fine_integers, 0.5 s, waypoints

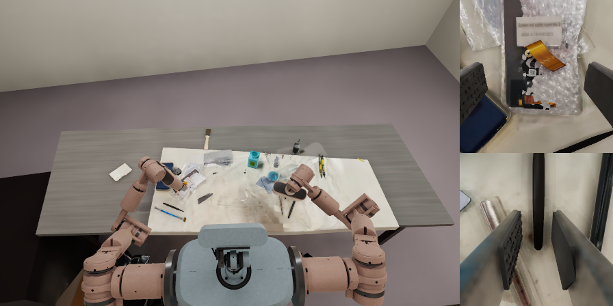R 465 -280 9, 34 -10 -94, -36 -93 -3, 23. L 528 259 61, 23 -25 -94, -74 -67 0, 82. Camera -172 2 1315, 57 0 -82, -3 -100 -2
46476,-27982,928,30041,-5755,5494,2322,52843,25851,6059,27059,-12090,4738,8200

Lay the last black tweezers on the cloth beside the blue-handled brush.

46474,-27979,930,30041,-5756,5493,0,52900,26039,5918,27006,-12192,4768,8200
